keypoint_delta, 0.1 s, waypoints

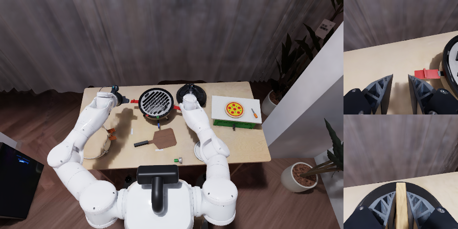R 126 1125 837, 13 51 85, 99 0 -15, 16. L -311 1063 726, 12 77 63, 98 0 -18, 23. Camera 1224, -1 87 50, 100 1 0

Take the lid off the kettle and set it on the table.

R495524501523500497492499500 L524497510523503486517503500
